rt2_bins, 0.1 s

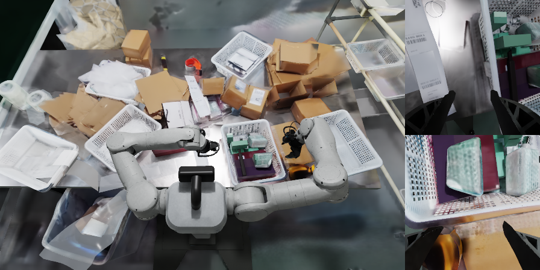R 326 -467 197, -1 20 -98, 100 1 -1, 82. L 319 -58 212, 15 -34 -93, -2 -94 34, 49. Camera -160 -40 1326, 46 2 -89, 0 -100 -2

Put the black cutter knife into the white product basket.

0 128 128 128 128 128 128 1 128 128 129 128 128 128 99
